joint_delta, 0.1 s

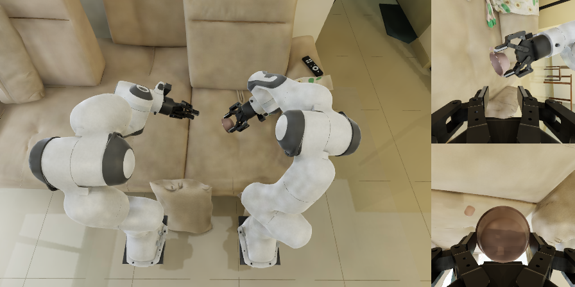R joints -42 16 41 -130 42 118 2, 469 -115 173, -20 73 -65, -97 -25 2, 72. L joints -5 -7 3 -142 -69 115 3, 447 51 278, 3 -85 -53, -14 -53 84, 40. Camera -184 -37 1194, 47 -1 -88, 0 -100 2

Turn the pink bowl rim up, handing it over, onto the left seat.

R479578522548591426455460 L487518492491391522488499
